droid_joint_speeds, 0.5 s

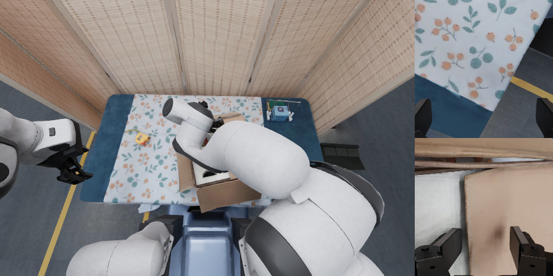R joints 26 18 9 -113 -40 111 -2, 519 -38 189, 16 -58 -80, 19 -78 60, 42. L joints 6 -49 15 -142 12 95 33, 272 393 405, 0 0 -100, -89 -46 -1, 85. Camera 174 2 889, 39 2 -92, 5 -100 0

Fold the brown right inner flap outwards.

[-0.03, -0.16, 0.01, -0.02, 0.04, -0.08, -0.12, 0.50, 0.00, 0.00, 0.00, 0.00, 0.00, 0.00, 0.00, 0.01]
